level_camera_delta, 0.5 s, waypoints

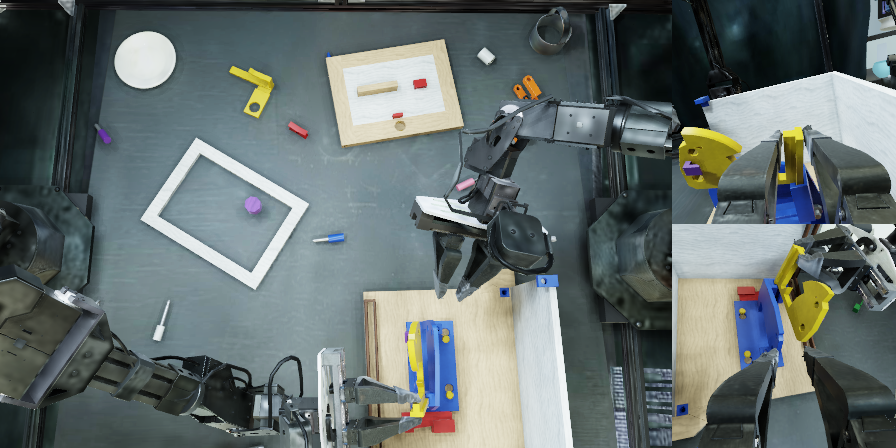R 139 685 59, -24 55 -80, -96 -23 13, 18. L 91 711 -80, 97 -22 2, 6 18 -98, 15. Camera 857, 0 98 20, 100 0 0

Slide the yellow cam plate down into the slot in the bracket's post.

R500500500500499499501 L496504496500501502494
